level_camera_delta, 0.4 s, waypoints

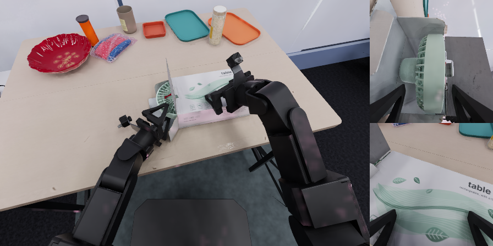R 107 392 340, -47 59 66, 81 -1 59, 98. L -62 431 281, 51 4 86, 1 -100 4, 66. Base. Camera 491, -1 87 50, 100 1 0

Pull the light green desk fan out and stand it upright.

R503512497497500498501 L499500530502500497460 B500500500
